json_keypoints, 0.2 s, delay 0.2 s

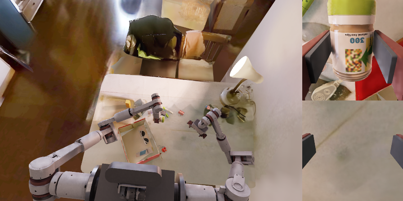R 391 -322 119, 14 -6 -99, -64 -77 -5, 77. L 455 -68 119, -1 -9 -100, -100 8 0, 43. Camera 13 -46 1262, 45 3 -89, 9 -100 1
{"right": {"points": [374.2, -315.1, 237.9, 422.4, -285.2, 121.6, 360.5, -359.1, 117.1]}, "left": {"points": [456.9, -57.0, 238.8, 424.0, -65.6, 119.4, 487.0, -70.9, 119.2]}}

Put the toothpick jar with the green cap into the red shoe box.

{"right": {"points": [374.3, -315.0, 237.9, 423.0, -284.5, 121.6, 360.0, -359.7, 117.0]}, "left": {"points": [456.6, -54.8, 245.3, 429.9, -63.8, 125.8, 481.5, -67.3, 125.7]}}
